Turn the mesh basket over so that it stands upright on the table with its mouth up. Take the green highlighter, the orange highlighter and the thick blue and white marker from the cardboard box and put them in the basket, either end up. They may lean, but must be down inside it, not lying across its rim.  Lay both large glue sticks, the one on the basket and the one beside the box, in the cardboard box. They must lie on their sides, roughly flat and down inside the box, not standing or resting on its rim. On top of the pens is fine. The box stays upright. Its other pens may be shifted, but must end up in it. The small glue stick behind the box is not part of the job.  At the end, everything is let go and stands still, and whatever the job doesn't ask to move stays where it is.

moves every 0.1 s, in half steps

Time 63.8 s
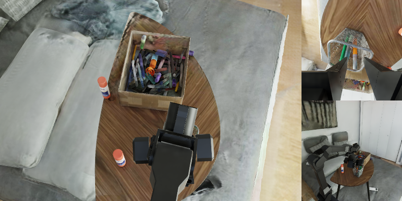C565 R511666295510590542401512500036

R401474448554488501515
R392482444560484505508
R395506445557480511512
R402524450552478514505
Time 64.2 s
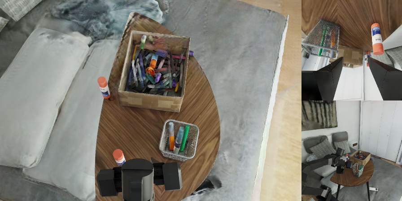C565 R490665284500567574401509492052

R422546460540480514505
R437560467531482514500
R462552478519488510500
R476538486513492506500
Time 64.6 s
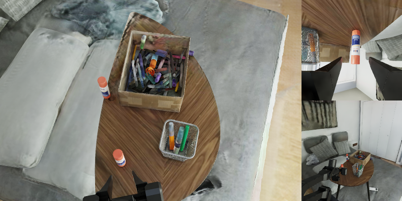C565 R479675278487551585402504482054

R490516494506498503500
R496506498
hold
hold
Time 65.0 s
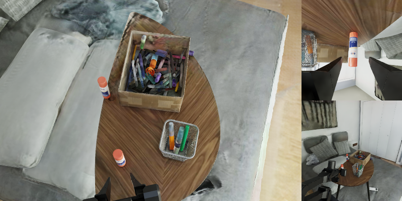C565 R478677278486550586402503482054

hold
R500504512
R499510519
R496522537
R492534551
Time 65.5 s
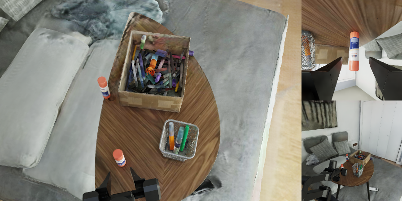C565 R478680283486550586402503482054

R491536553
R492532551
R494520533
R498510520
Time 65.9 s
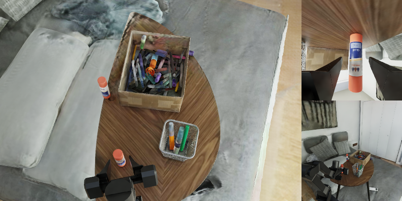C565 R476685292486550586402503482054

R500504507500500500462
R499500503500500500462
R500500500500500500476
R500500500500500500493
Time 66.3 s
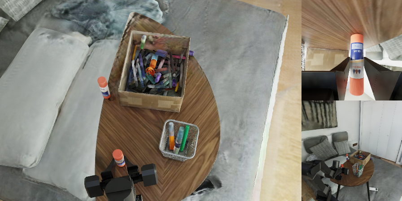C565 R476686292486550586402503483023

R500500500500500500494
R497500499500500500494
R500490500500500500504
R500480500
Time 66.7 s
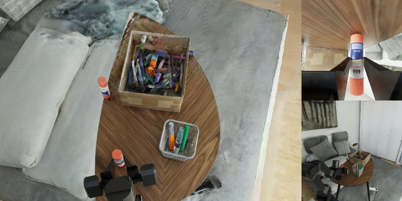C565 R476685292486550586402503482023

R500450500500494488500
R499426498500488479500
R500400500500476461500
R499388498501468449500
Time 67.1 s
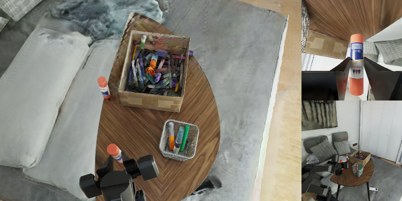C565 R476669292486552584407521471023

R503400514503458436500
R507420533501456430500
R512448560500450424500
R514468580500448419500
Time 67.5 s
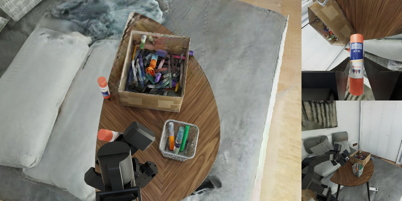C565 R478654301487559580441560446023

R518484591500444419500
R515486595498440420500
R520492595497438423500
R519496593498436425500
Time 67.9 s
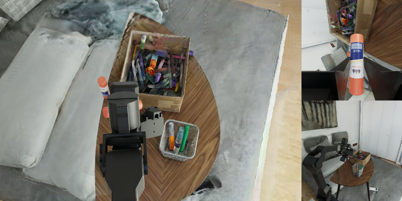C565 R481652320489567573506574433023

R517504590499432427500
R516510588498430428500
R514516584497428430500
R516520583498426432500
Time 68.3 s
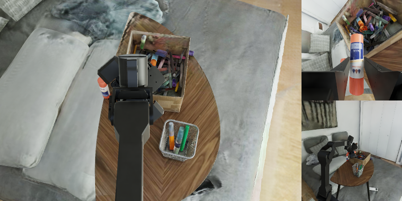C565 R484655337489574566569554452023

R515522582500424436500
R515524582498422436500
R512520574499428445500
R513518566500434452500
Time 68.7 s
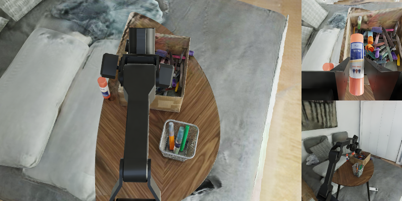C565 R487660353487580559598518497023

R509514548501452465500
R506510531500468477500
R502502512499486491500
R500502504
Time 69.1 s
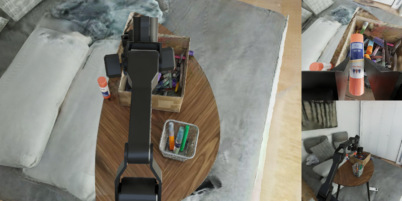C565 R488661358486582556598505517023

hold
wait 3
R500512500
R502524499
R502550499497502499500
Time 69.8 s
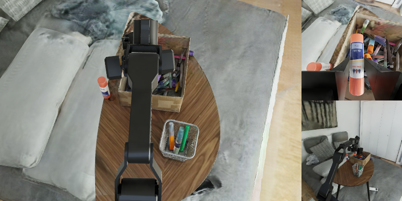C565 R489665358486582556598505517023

R501568497
R502568496497502499500
R501560497
R502536499
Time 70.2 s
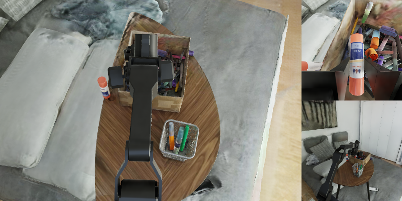C565 R489677357487583555599505516023

R500520500
R500506500498500501514
R498502501498500501512
R500500500500500500508
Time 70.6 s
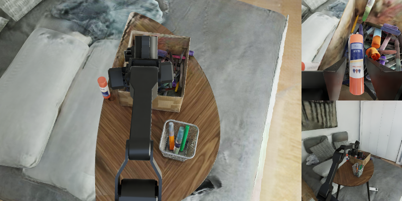C565 R489678357487583555599505516036

hold
hold
hold
hold
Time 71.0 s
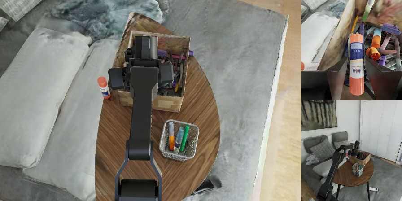C565 R489679357487583555599505516033

hold
hold
R499490498
R499478498
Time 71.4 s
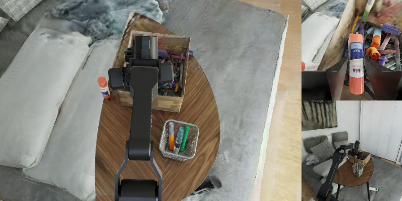C565 R489678357487583555599505516033

R497448495503492494508
R497426490504486486508
R490420483510466469500
R481428479515450454500
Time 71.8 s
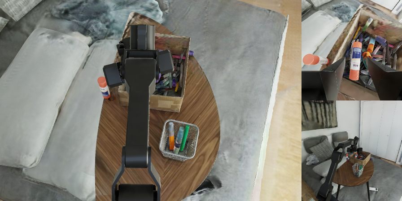C565 R487664355490582557595491531042

R473454476520430435500
R468468477522422425500
R465478476522418418500
R465478476521420416500
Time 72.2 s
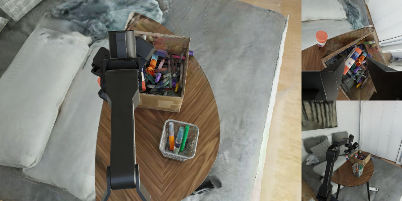C565 R481657350497576565549444567042

R465478476519420413500
R464482474518422411500
R462492469518426411500
R457500465517426409500
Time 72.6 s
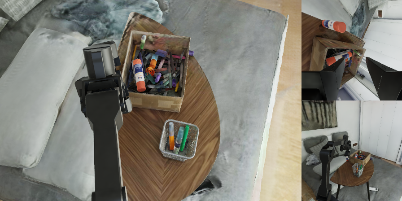C565 R473654345502567574469430564042

R453508462516430408500
R449512460516430408500
R453528462514438411500
R461540467513444414500
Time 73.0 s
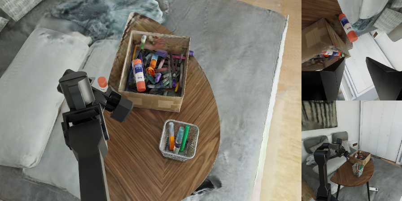C565 R464658337503557582411464528042

R474560478511458427500
R483570487510468441500
R494564494507482464500
R499546498503490477500
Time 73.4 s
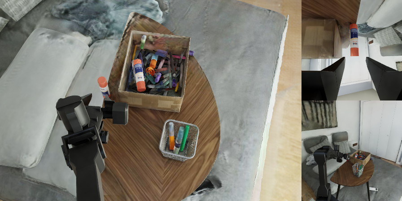C565 R461670335505550586400498507042

R501522502501496490500
R500508500
hold
hold
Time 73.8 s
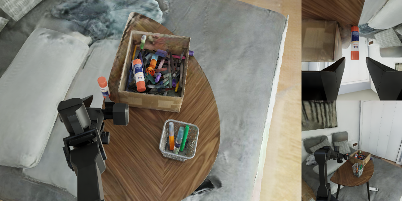C565 R461672335506550587400501506042

hold
R502508511
R499512522
R500522544
R500532560
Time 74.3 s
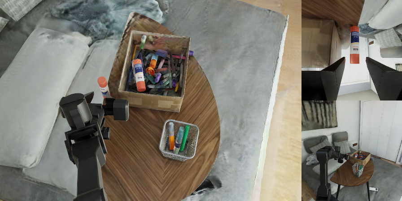C565 R461675341506550587400500507042

R499534563501500502494
R501530557501500502494
R501520538
R500512521
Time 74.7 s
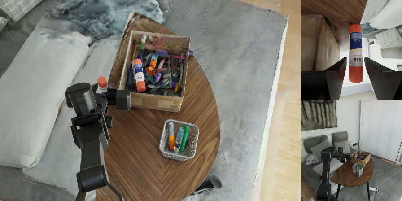C565 R462681350506550587400500507036

R500504507500498500480
R498498504500498500480
R501498502500500500491
R501498502500500500493
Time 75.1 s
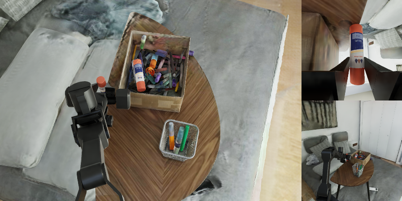C565 R461681351505550587400500506023

R500500500500500500493
R500498500500500500493
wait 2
R500488500
R500478500
R500448500501506509490
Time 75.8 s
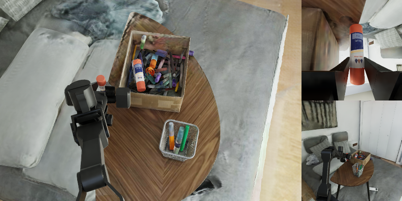C565 R461678351505550586400499506023

R501424497498510517490
R501398495497520534490
R503388494495526547504
R519400496494538561500
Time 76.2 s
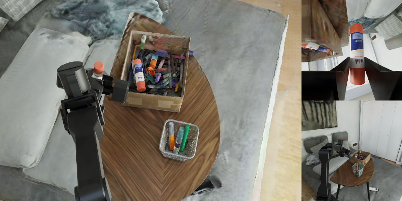C565 R462658350506553584406475522023

R532418500491548569500
R559452506491560577500
R574472508491568581500
R585486511495576584500
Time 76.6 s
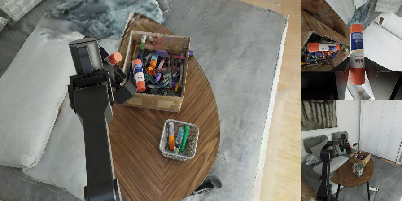C565 R474649351510562578449436557023

R586490513495580584500
R584500514498582582500
R580510512500584581500
R579530510502586580500
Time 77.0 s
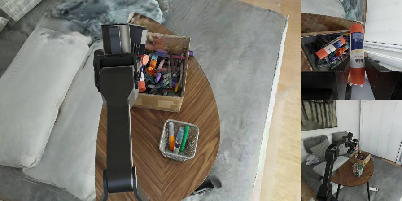C565 R491650354517570569527429565023

R577540509501586578500
R577546509504588576500
R576546507505592573500
R568544507505586564500
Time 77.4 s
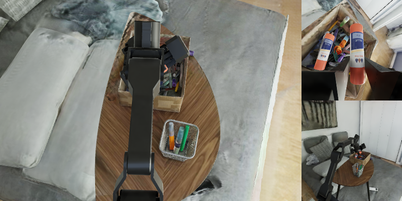C565 R506659356520578560588459524023

R561540506505578557500
R542526506505554541500
R527518503502534527500
R513508502500516512500
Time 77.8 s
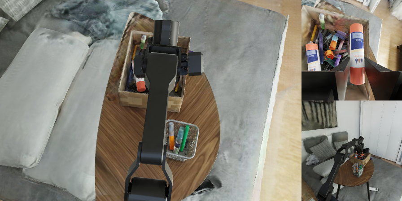C565 R514664357520582554598482491023

hold
hold
hold
hold
R500508500
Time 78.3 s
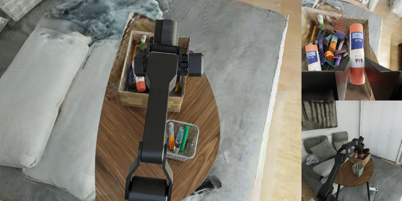C565 R515664357520582554598483489023

R497516499
R497536499
R497550499
R498560501
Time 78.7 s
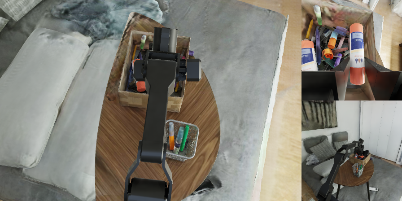C565 R514672357520582554598483489023

R498560501
R498548501
R499538498
R498522501
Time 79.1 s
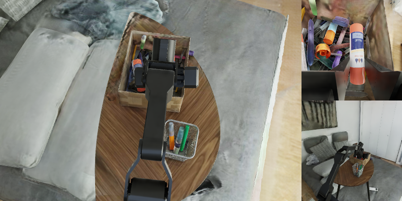C565 R514681357520582554598483489023

R500512500
R500502500500500500514
R499502498500500500513
R500498500500500500508
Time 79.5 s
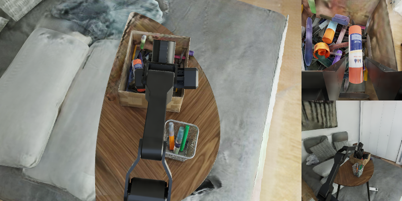C565 R514682357520582554598483489036

hold
hold
hold
R500490500
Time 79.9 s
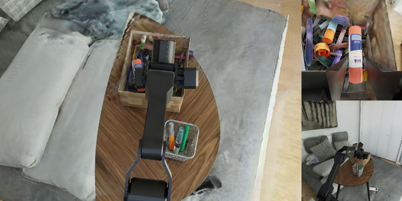C565 R514681357520582554598483489034

R499476498
R498448488
R495428480
R493410460500500500514
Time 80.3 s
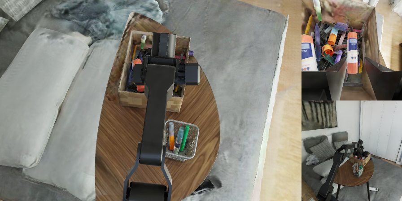C565 R513670354520582554598483490038

R489406441500500500514
R488416435500500500514
R488432438500500500507
R492454454500500500508
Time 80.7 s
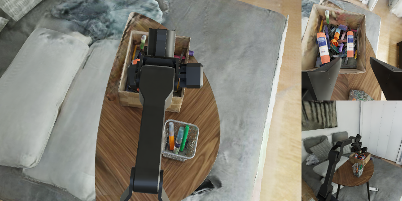C565 R511654342520582554598483490058

R494470469
R497488486
R500494496
hold
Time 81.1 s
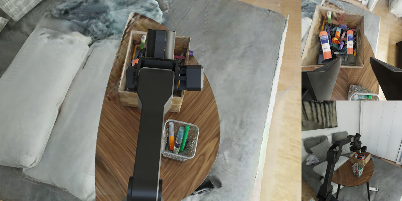C565 R511652339520582554598482490058

hold
hold
hold
hold
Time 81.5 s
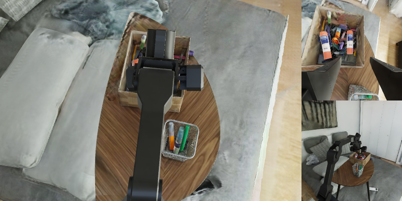C565 R511652339520582554598482490058

hold
hold
hold
hold
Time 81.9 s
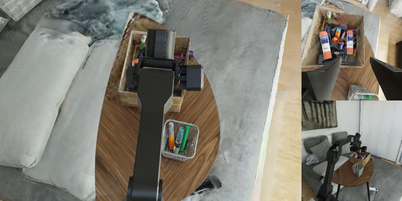C565 R511652339520582554598482490058

hold
hold
hold
hold
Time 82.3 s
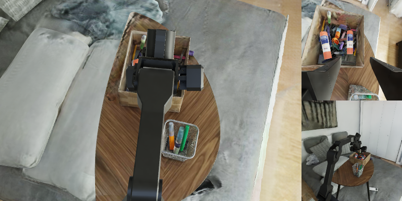C565 R511652339520582554598483490058

done
